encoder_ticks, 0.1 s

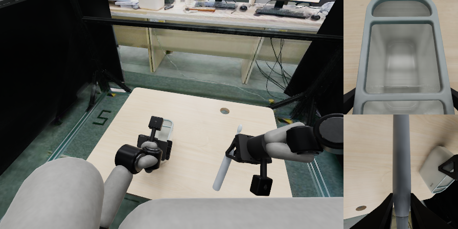R joints -52 85 -83 -139 -76 -16 -26, 333 -115 191, 34 38 -86, -9 92 38, 21. L joints 25 32 -13 -141 24 57 16, 443 118 85, 68 -18 -71, -26 -97 0, 76. Torso joints 543. Base. Camera 64 62 642, 69 0 -72, 0 -100 -1
1456,3017,1101,464,1182,1863,1757,21,2331,2408,1897,439,2318,2696,2229,76,543,0,0,2048

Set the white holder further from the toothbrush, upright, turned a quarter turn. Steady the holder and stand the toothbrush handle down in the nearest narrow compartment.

1448,3019,1086,443,1121,1908,1766,15,2331,2406,1897,441,2317,2696,2229,90,543,0,0,2048
